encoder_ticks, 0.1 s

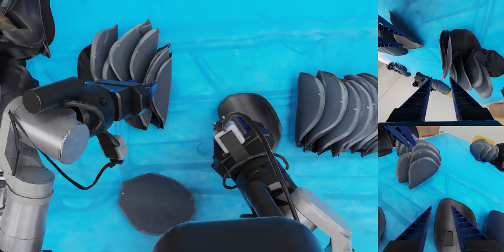R joints 3 -28 41 -127 13 52 -72, 346 -77 79, 75 30 -59, 50 -84 20, 50. L joints -20 19 -6 -113 42 82 -106, 423 79 136, 37 -50 -78, 27 87 -42, 46. Camera 146 13 1132, 19 -1 -98, -7 -100 0
2080,1726,2509,604,2199,2644,1231,50,1817,2268,1978,759,2522,2985,843,46

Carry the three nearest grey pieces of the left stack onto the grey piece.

2058,1619,2504,552,2091,2599,1199,50,1806,2245,1953,823,2498,2941,863,45
